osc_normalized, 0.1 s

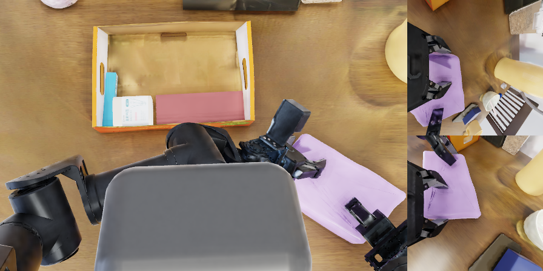R 134 -321 57, 40 7 -92, -68 -65 -34, 78. L 267 -217 60, 25 -65 -71, -68 -65 35, 74. Camera 85 -6 1082, 21 -1 -98, -2 -100 0

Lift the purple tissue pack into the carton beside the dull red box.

[0.000, 0.000, 0.014, 0.000, 0.000, 0.000, -0.43, 0.004, 0.002, 0.013, -0.001, -0.004, 0.001, -0.37]
